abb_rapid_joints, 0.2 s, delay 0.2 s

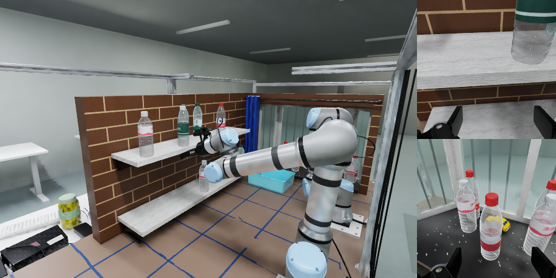R joints 27 -84 140 -210 -90 1, 365 -803 264, 39 -82 -42, -90 -43 0, 87. L joints -84 -85 -116 -6 81 5, 630 260 442, 90 -7 -44, -8 -100 0, 88. Camera -125 1032 774, 61 -76 -22, -78 -62 0
T_ROB_R: MoveAbsJ [26.8,-84.5,140.0,-209.8,-90.5,1.2], vmax, fine, tool0;
T_ROB_R: g_MoveTo 87.5;
T_ROB_L: MoveAbsJ [-84.5,-85.1,-115.8,-6.2,81.1,4.5], vmax, fine, tool0;
T_ROB_L: g_MoveTo 87.6;

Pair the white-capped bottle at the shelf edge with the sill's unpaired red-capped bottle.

T_ROB_R: g_MoveTo 87.2;
T_ROB_L: MoveAbsJ [-78.1,-84.8,-108.2,-14.6,77.6,6.3], vmax, fine, tool0;
